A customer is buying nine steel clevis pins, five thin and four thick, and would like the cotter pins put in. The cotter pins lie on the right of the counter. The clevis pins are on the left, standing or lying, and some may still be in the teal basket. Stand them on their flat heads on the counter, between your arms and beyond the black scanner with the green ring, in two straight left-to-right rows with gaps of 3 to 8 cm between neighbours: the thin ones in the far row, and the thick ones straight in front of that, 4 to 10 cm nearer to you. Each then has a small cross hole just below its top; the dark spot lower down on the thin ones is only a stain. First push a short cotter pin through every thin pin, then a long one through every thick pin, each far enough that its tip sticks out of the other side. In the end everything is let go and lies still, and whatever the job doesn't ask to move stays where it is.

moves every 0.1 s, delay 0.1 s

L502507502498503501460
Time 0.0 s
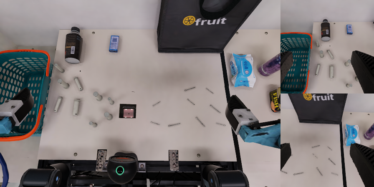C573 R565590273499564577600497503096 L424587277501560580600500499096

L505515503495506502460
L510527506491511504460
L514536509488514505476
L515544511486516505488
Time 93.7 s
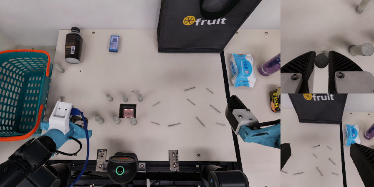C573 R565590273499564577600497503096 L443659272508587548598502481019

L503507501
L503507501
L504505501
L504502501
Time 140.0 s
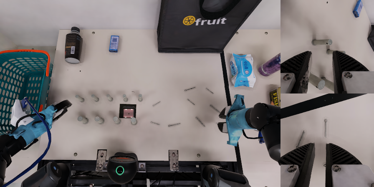C573 R577660271502599510475510404017 L432650283534567566563432537032

R502511496498502500500 L505496499505507504500
R502511496 L505496499506508505500
R502512496 L505497499506508506500
R502511496 L505497499506507505500
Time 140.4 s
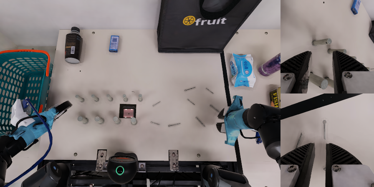C573 R577663271502599510474510404017 L432650283534566566570435530032

R502508496 L504496499506507505500
R502505496 L504496499507508506500
R502504496 L505496499506508506500
R502504495 L505496499505507505500
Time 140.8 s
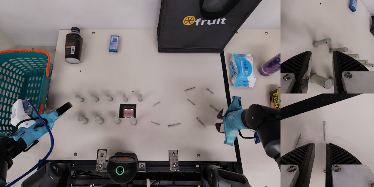C573 R577664271502599510474510404017 L432650282534565568576438522032

R502503496 L505496500504505502500
R501502497 L505496500503503501500
L505496500502502500500
L505497500
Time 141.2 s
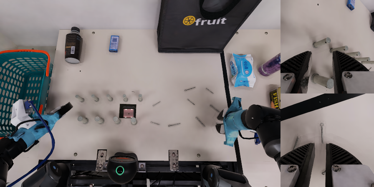C573 R578665270502600509473509404017 L433650282534565568579441517032

L504497500
L504497500
L504498499
L503499499
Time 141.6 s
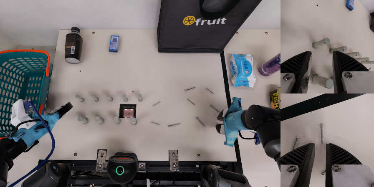C573 R578665270502600508473509404017 L433649282534564569579441516032

hold
hold
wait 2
R507502499
R513504498
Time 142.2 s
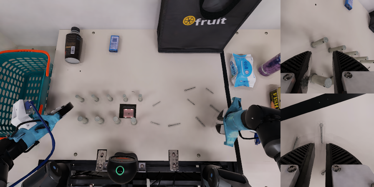C573 R578665270502600508473509404017 L433649282535564569579440516032

R516508497
R514509497
R511508498
R505505500
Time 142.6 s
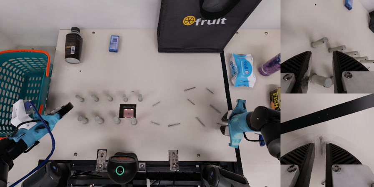C573 R583667269503600508473508404017 L433649282535564569579440516032

R501505502
R499507502
R499508502
R499505501
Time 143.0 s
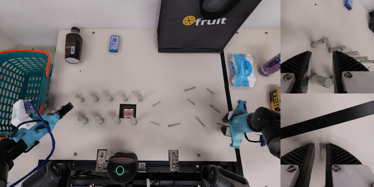C573 R585670268503600508474508404017 L434649282535564569579440516032

R498502502
R498501502
R498501501
R498500501
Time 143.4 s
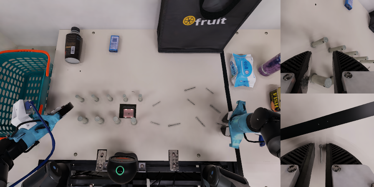C573 R585671268503600508474508404017 L434649282535564569579440516032

R498500501
R498503500499501501500
R498505498498500502500
R498505498
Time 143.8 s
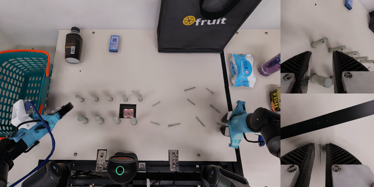C573 R585671268502600508474508404017 L434649282535564569579440516032

R498505498
R498504498
R499504498
R499504498
R498504498
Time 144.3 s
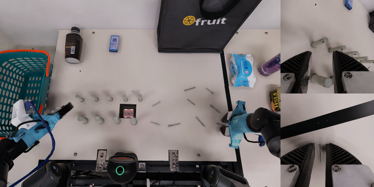C573 R585671268502600508474508404017 L434649282535564569579440516032

R499504498
R499504498
R498504498
R498504498498500501489
R499504498498500501489
R499504498498500501494
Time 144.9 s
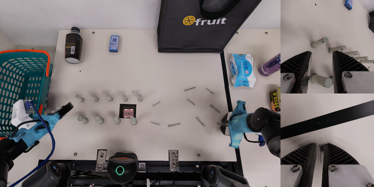C573 R585671269502600509474509404009 L434649282535564569579440516032

R497505495497500501500
R497505495497500501500
R497505495497500501500
R496495495497500501507
R496486495497500501500
R484476500496496504500
R473467508497492506500
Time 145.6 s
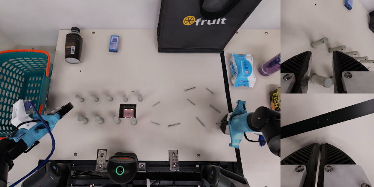C573 R584669268501600507474507404005 L434649282535564569579440516032

R463470513498489507500
R458477514498488508500
R457482514497487508500
R469488509497491505500
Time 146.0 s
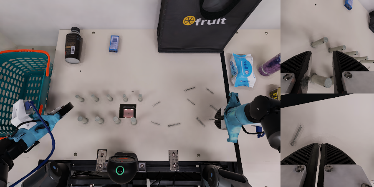C573 R573661273493600504486503401005 L434649282535564569579440516032

R469490509497491505500
R465491510498489505500
R459490512498487506500
R467491509498490505500
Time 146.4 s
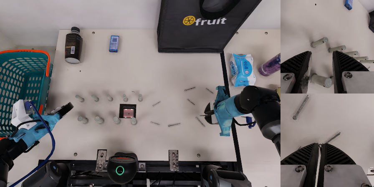C573 R562659277488599501499501400005 L434649282535564569579440516032

R467491508498490504500
R464491509499489504500
R459490511499487504500
R468492508499491504500
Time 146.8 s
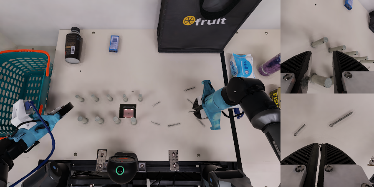C573 R551657281483599499511501401005 L434649282535564569579440516032

R467492508500491503500
R464491508501489503500
R458490510501487503500
R467491507501491503500
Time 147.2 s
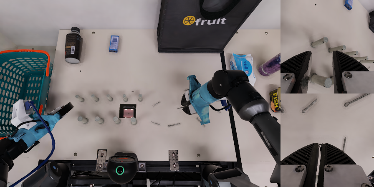C573 R540655284480598498523503403005 L434649282535564569579440516032

R467491507501491503500
R464490507502490503500
R458489510503488503500
R468491506502491502500
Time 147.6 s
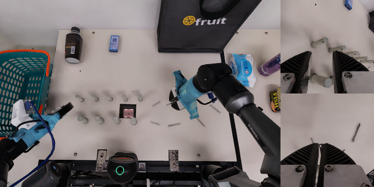C573 R529653288477597498534506406005 L434649282535564569579440516032

R467491506502491502500
R464490507503490502500
R458488509504488502500
R467490505503491501500
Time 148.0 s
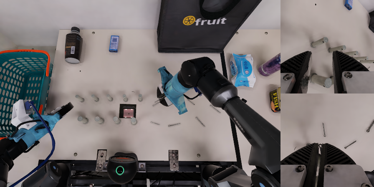C573 R517652291475597499544510411005 L434649282535564569579440516032

R467491505503491501500
R465490505504490501500
R461489508505489501500
R470491505504491501500
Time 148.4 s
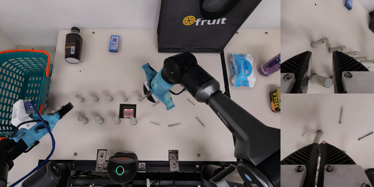C573 R505650294473596500553515417005 L434649282535564569579440516032

R470491505504491501500
R467491506505491500500
R460490508507489501500
R469492504506491500500
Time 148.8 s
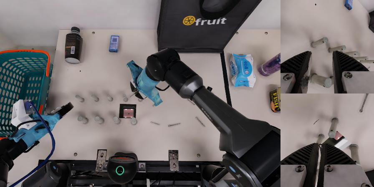C573 R493648296471596502560520423005 L434649282535564569579440516032

R469492504506492500500
R466491506507491500500
R461490508508491501500
R470492505506493501500
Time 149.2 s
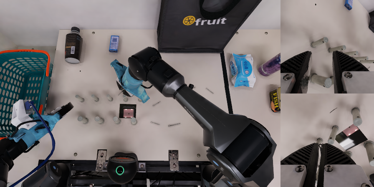C573 R482647298469595505567526430005 L434649282535564569579440516032

R470492504506493501500
R466492506507492501500
R460490507509491502500
R469492504507493501500
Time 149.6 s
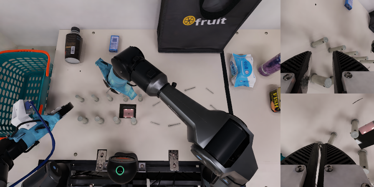C573 R470646300466594509571532437005 L434649282535564569579440516032

R469492503507493501500
R465492505509493502500
R460492506510492502500
R459495506510492503500
